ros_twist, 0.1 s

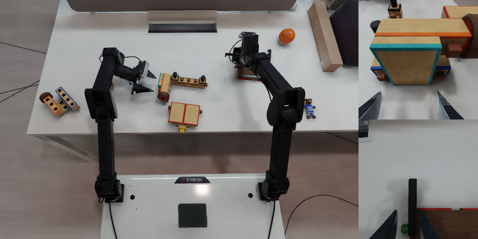R 623 -253 60, 70 -7 -71, -10 -100 0, 30. L 473 169 43, -13 -86 -49, -99 15 0, 68. Camera -42 57 907, 36 -1 -93, -1 -100 1

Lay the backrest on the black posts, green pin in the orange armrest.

right_twist: {linear: {x: 0.002, y: 0.001, z: -0.006}, angular: {x: 0.00, y: 0.00, z: 0.00}}
right_gripper: {position: 0.029}
left_twist: {linear: {x: 0.000, y: 0.000, z: 0.000}, angular: {x: 0.00, y: 0.00, z: 0.00}}
left_gripper: {position: 0.068}
